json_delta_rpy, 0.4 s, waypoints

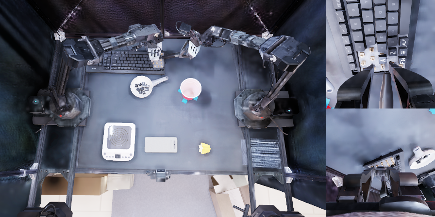R 269 -95 95, -3 62 -78, -91 30 28, 23. L 272 32 56, 0 2 -100, 100 -2 0, 23. Camera -254 -15 1004, 25 1 -97, 1 -100 -1

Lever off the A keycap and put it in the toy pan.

{"right": {"position": {"x": -0.1, "y": -0.2, "z": -0.2}, "rotation": {"roll": -0.1, "pitch": 0.0, "yaw": 0.1}, "grip": 0.00}, "left": {"position": {"x": 2.8, "y": 1.7, "z": -9.7}, "rotation": {"roll": 0.7, "pitch": 0.5, "yaw": 0.1}, "grip": 0.38}}
